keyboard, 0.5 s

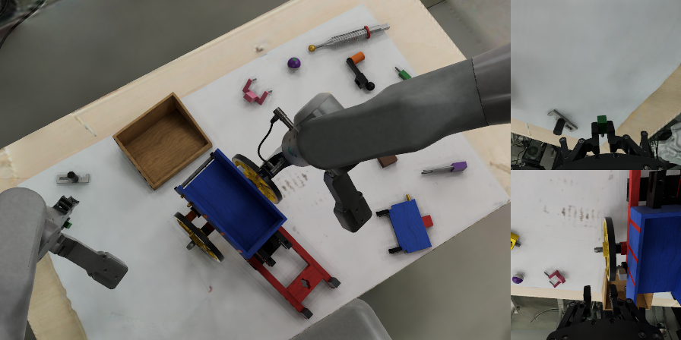R 33 870 305, -21 95 21, -70 0 -71, 23. L -337 975 225, -12 96 25, -55 15 -82, 10. Camera 1038, 0 95 31, 100 0 0

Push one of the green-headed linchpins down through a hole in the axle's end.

R> d57 f7 w43 i2 j2 z2 L> d26 r15 s6 i7 q7 l9 x10
